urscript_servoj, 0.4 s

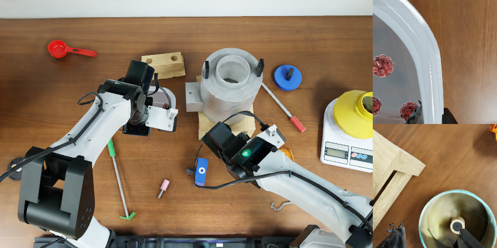R joints 44 85 51 -47 28 97, 250 -116 105, 42 -24 -88, -76 -62 -20, 26. L joints -16 100 68 -49 -1 81, 331 163 86, 13 -2 -99, -99 8 -13, 13. Camera 30 33 898, 35 1 -94, 1 -100 -1
servoj([0.7725, 1.4845, 0.8882, -0.8257, 0.4855, 1.6857]) # right
rq_move(184) # right
servoj([-0.2707, 1.7525, 1.1920, -0.8619, -0.0245, 1.4182]) # left
rq_move(220) # left

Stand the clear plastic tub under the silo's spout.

servoj([0.7786, 1.4537, 0.9092, -0.8344, 0.5043, 1.6890]) # right
servoj([-0.3163, 1.7812, 1.1878, -0.8221, -0.0538, 1.3585]) # left
rq_move(255) # left
